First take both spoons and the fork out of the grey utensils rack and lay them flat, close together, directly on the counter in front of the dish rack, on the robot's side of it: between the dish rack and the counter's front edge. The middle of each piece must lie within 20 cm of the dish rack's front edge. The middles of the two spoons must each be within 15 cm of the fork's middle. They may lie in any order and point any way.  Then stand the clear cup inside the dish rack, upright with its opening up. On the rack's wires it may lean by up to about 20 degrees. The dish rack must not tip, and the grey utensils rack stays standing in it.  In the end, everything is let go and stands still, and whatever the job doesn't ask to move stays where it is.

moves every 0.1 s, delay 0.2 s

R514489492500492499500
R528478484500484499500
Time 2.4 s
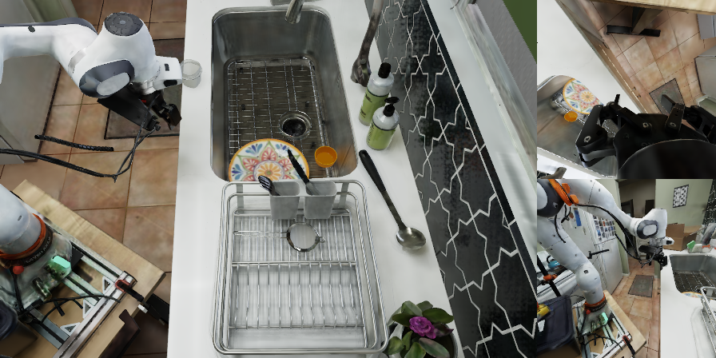C559 R425724425497599511414491550089e341621343

R542467476499477499500
R550461471498474499500
R553460470498473498500
R553461472497472498500
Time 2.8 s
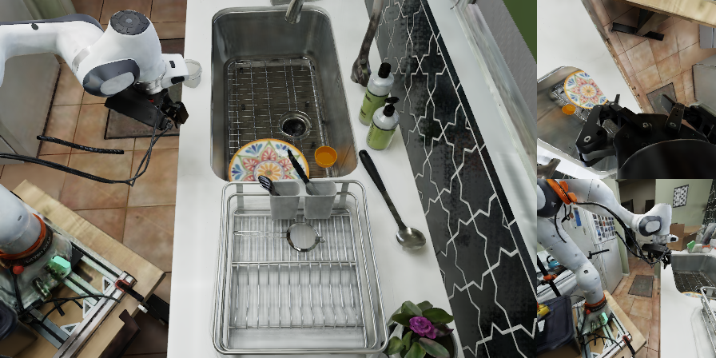C559 R431719421496599512408492537089e342621343

R553463472497472498500
R553464473496472498500
R550468475496473498500
R548470477496474499500
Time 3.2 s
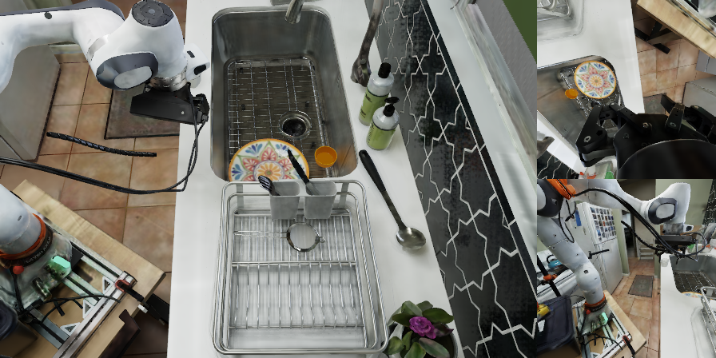C559 R445708412496599512401494512089e346621345

R539476482496479499500
R539478483497479499460
R539478483497479500460
R534480485498481500460
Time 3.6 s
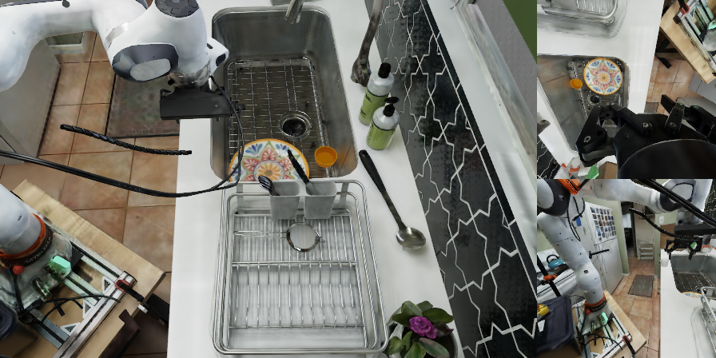C559 R457700405496600509401497488088e352621350

R537480484499481500469
R539480483499479500479
R534482485499482501488
R537482484499481500500
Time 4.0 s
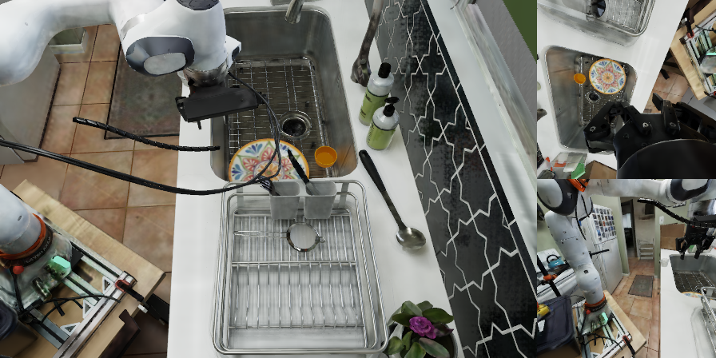C559 R467695399496600506405498469054e357622355

R540482483499479500500
R535485486499482500500
R538485483499481500500
R540485482499479500500
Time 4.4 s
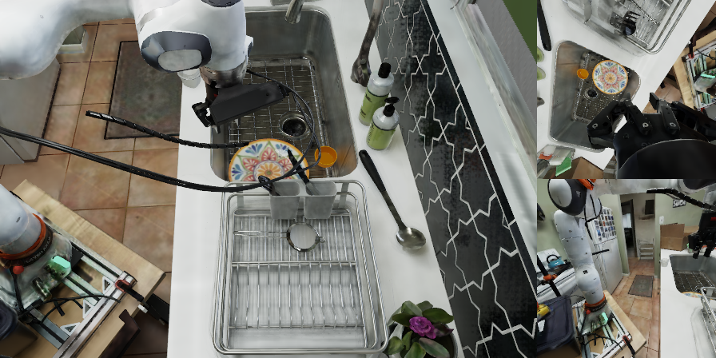C559 R476690394496600504412499452046e363624361

R535486485500482500500
R537486484499482500500
R536486485499482500500
R534486486499482500500
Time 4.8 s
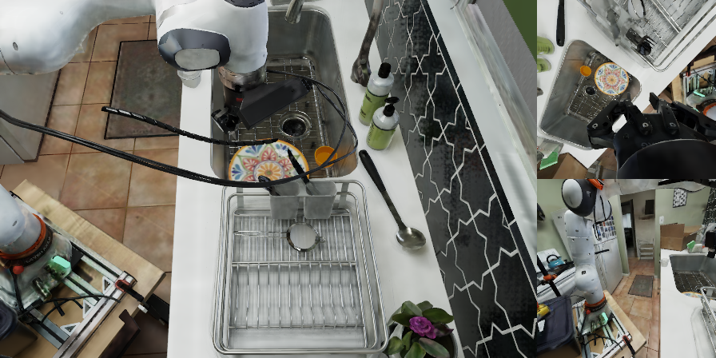C559 R486687388497600503422499437046e371627366

R526489491500487500500
R523491492500488500500
R520491494500489500500
R519491494500490500500
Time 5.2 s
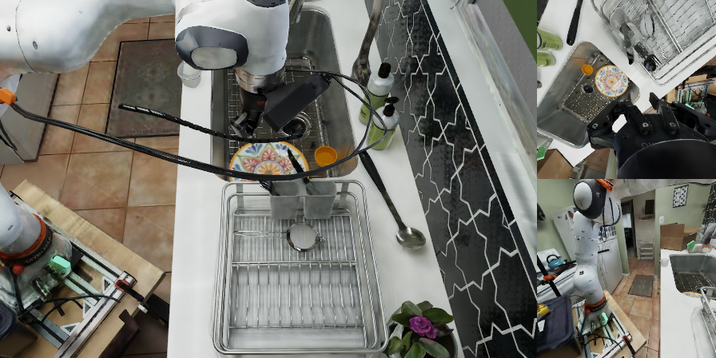C559 R494685384497600502432499426046e378631369

R517491495500491501500
R515492496500492501500
R514493497501493501500
R513494498501493500500
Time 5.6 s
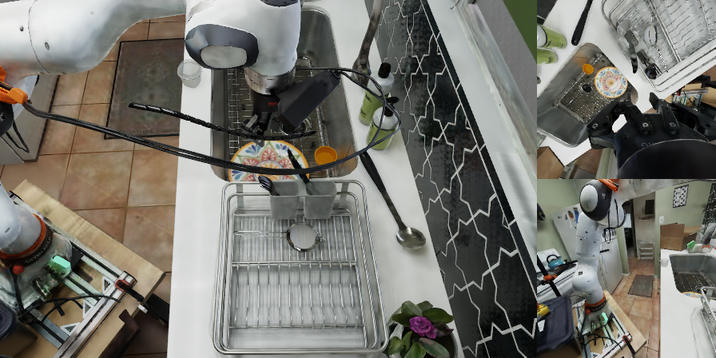C559 R498683381497600501439499421046e383634371

R512494498501494500500
R510494498501494500500
R507494500501496501500
R505495501502497501500
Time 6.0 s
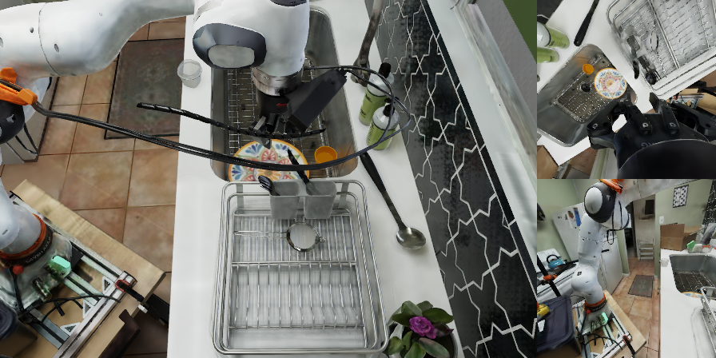C559 R501683380497600500443498418046e386636371

R504495502502497501500
R503496503502498500500
R502496503
R502496503
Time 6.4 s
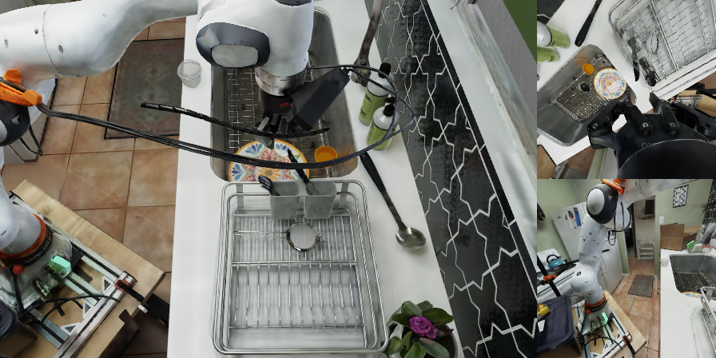C559 R502682379497600500444498417046e388637371

R501497502
R501498500
hold
hold
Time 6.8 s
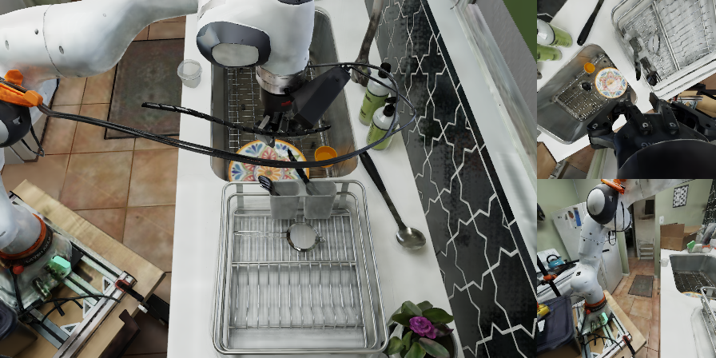C559 R503681380497600501445499416046e389638371

hold
hold
hold
hold
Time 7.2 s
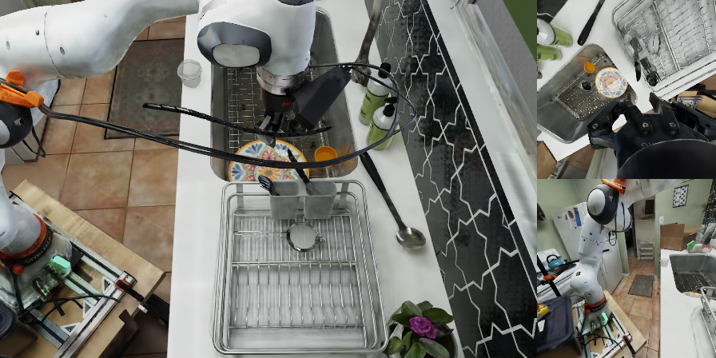C559 R503681380497600501446499416046e390638371

hold
R508511494
R517521488
R521526486
R528531483
R533533482
R531529485
R530532487
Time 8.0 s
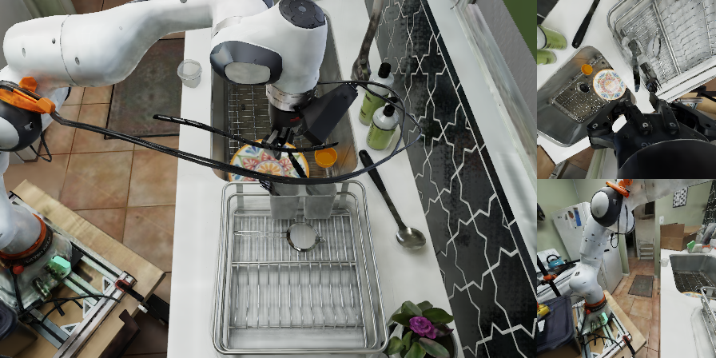C559 R507689376495600502445499416046e393641370

R528534489
R521524493
R515514497
R510503500
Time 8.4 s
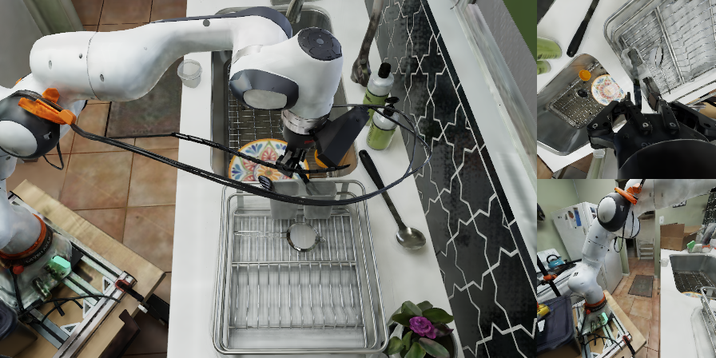C559 R513699371494600501445498416046e399646370

R508497502
R507496501
R506498501
R505499500
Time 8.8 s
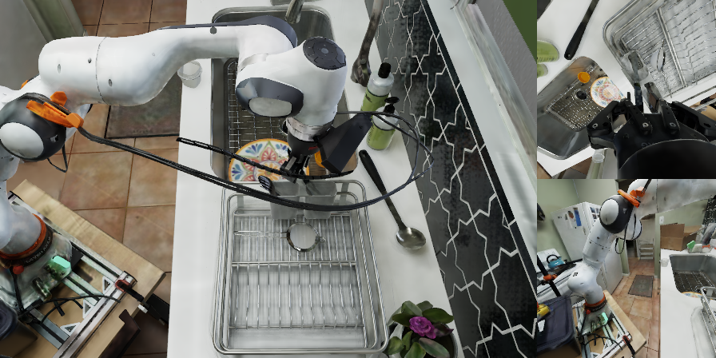C559 R515702370495600501445498416046e400648370

R503500500
hold
hold
hold
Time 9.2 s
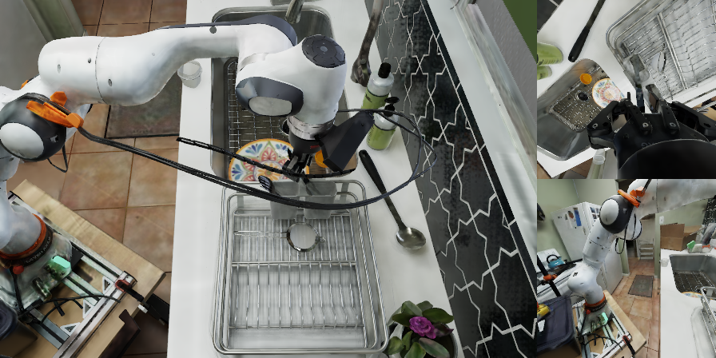C559 R517701370497600501446499416046e400648370

R499501501500500501494
R499501500500500501494
R499500500500500501495
hold
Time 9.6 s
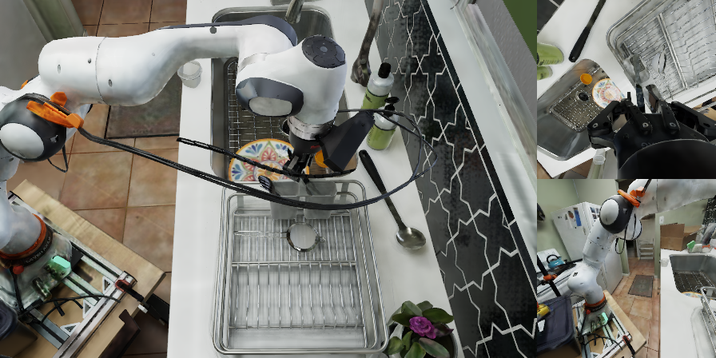C559 R517701371497600501446499416043e400648370

hold
hold
hold
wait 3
R499500500500500500460
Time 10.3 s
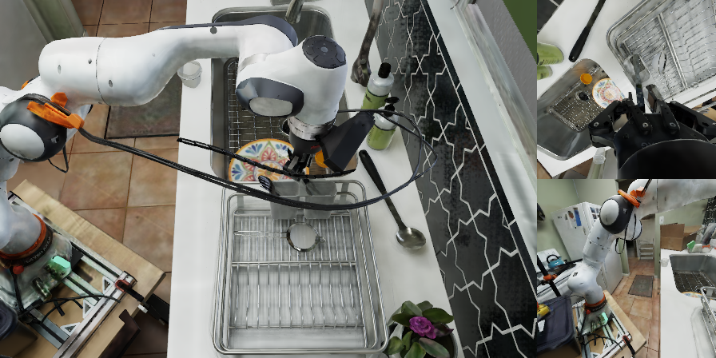C559 R517701371497600501446499416040e401648370

R499500500500500500460
R499500500500500500462
R499500500500500500472
R499500500500500500481
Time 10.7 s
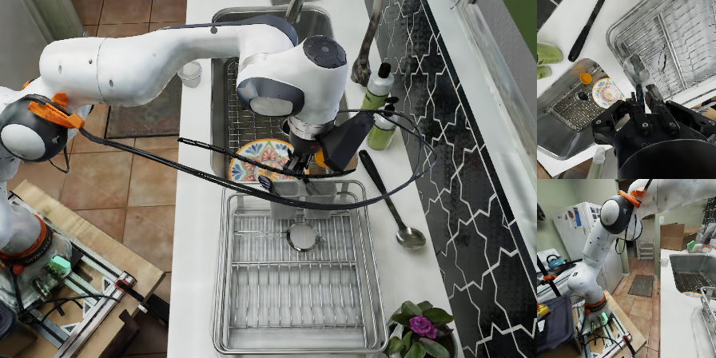C559 R517701371496600501446499416024e401648370

R499500500500500500483
R499500500500500500483
R499500500500500500483
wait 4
R492484506499500498490
R485467512497500496490
R479451518496500494490
R473441521495501493490
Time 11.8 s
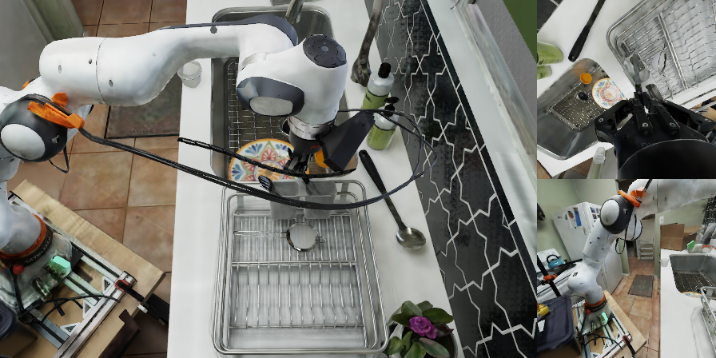C559 R516700371497600501446499416017e400647370

R469439520495502493490
R467441519495503493490
R474461510496503496490
R482480502498503498490
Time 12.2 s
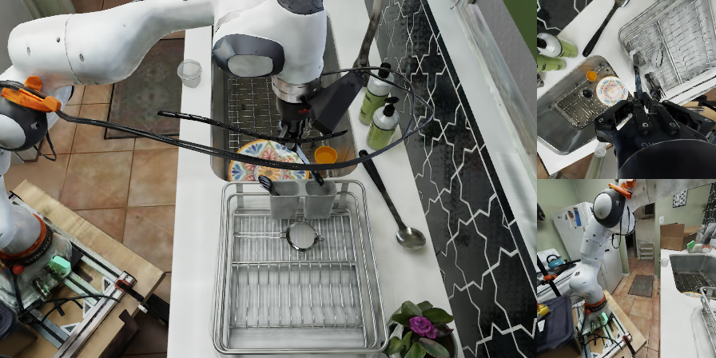C559 R511684378504600497448500415017e393641371

R490495495498503500490
R495503491498504500490
R497503492498504500490
R497501494498503500490
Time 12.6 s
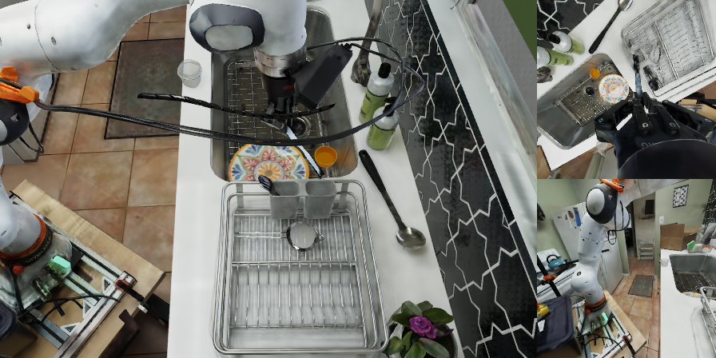C559 R507676382507600497448501414017e387637372

R498498497498503499490
R499497499
R499497501
R501498501
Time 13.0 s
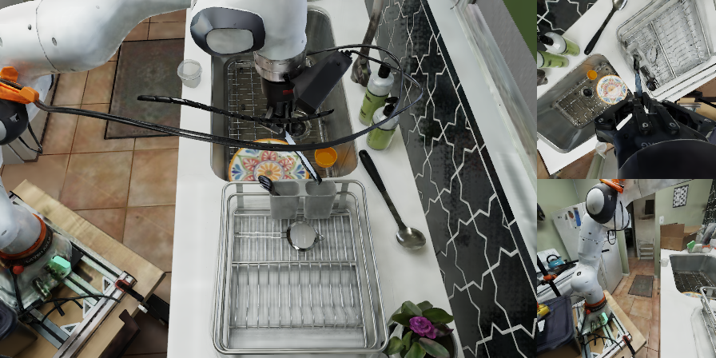C559 R506677380506600495446499416017e387637371

hold
R502501499
R502501499
hold
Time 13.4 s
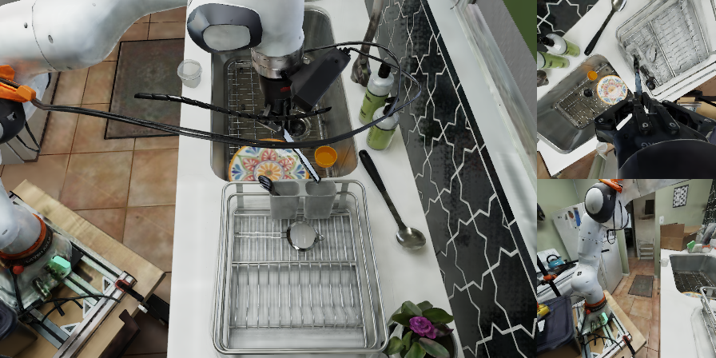C559 R506676380507600494445499416017e386636372

hold
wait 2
R489503491497502497490
R478506481494505495490
R465509475492507493490
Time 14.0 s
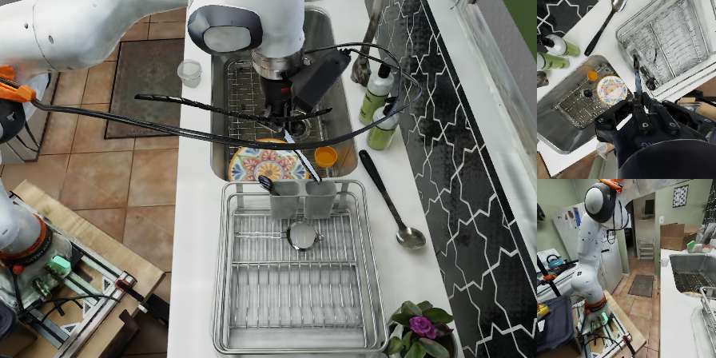C559 R506676379507600494445499416017e385635371

R465508482496506495490
R459510482497506495490
R458511479496507494490
R456513474494508492490
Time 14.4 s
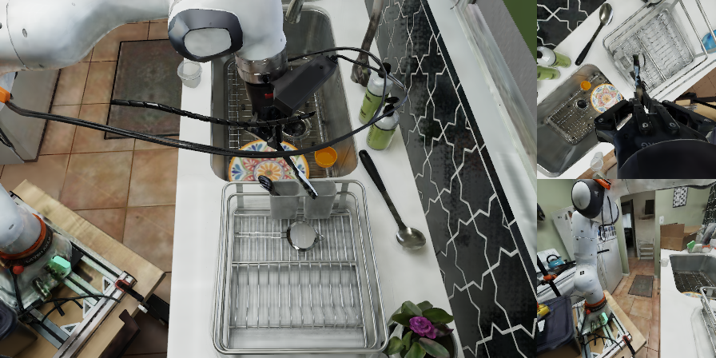C559 R501677372513598483439494421017e374629368

R463511481497506494490
R462511482497506493490
R462510479496507492490
R459509475493508491490
